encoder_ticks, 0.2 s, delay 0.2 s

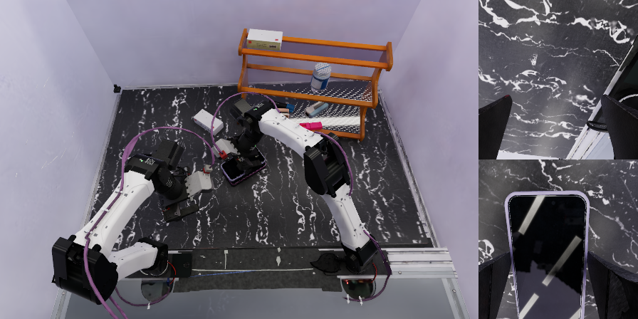R joints 39 133 118 -68 -34 -82, 327 46 59, -27 49 -83, 85 53 4, 77. L joints -20 64 53 -70 12 54, 160 239 109, 5 -24 -97, -97 -26 1, 91. Camera -173 17 940, 51 3 -86, -1 -100 -4
2495,3561,3388,1273,1664,1119,77,1821,2778,2650,1246,2182,2666,91

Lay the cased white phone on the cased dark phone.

2496,3580,3378,1271,1667,1119,91,1821,2778,2650,1246,2182,2666,91
